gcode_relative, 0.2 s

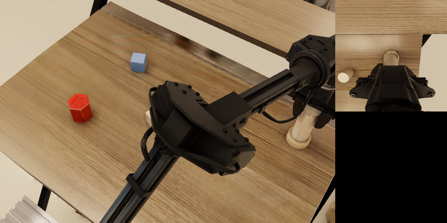R 448 -129 88, 8 -1 -100, 0 -100 1, 29. Camera 16 -145 599, 48 34 -81, 58 -81 0

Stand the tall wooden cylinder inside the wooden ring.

G91 G1 X2.8 Y-0.4 Z-2.8 A1.0 B2.5 C-0.1 S0.0
